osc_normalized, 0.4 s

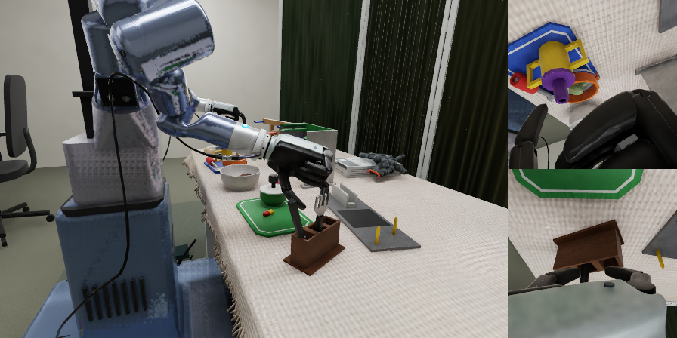R 334 -368 81, 1 -55 -83, 100 6 -3, 29, tips -11 72 131, -10 124 138, -16 85 83, -34 84 78, -53 89 76. L 333 316 135, 10 -64 -76, 95 -18 27, 88, tips 20 43 129, 22 147 137, 23 85 77, 39 86 69, 57 92 62. Camera 102 -782 286, 27 92 -28, 96 -28 0

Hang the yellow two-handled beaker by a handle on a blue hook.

[0.032, 0.058, 0.114, 0.399, 0.011, 0.160, 0.33, 0.000, -0.006, 0.002, 0.000, 0.000, 0.000, 0.000, 0.000, 0.000, 0.000, 0.000, 0.000, 0.000, 0.000, 0.000, -0.048, 0.008, -0.189, -0.026, 0.276, -0.374, -0.32, 0.002, 0.039, 0.004, 0.006, -0.041, 0.002, 0.000, 0.000, 0.000, 0.000, 0.000, 0.000, 0.000, 0.000, 0.000]
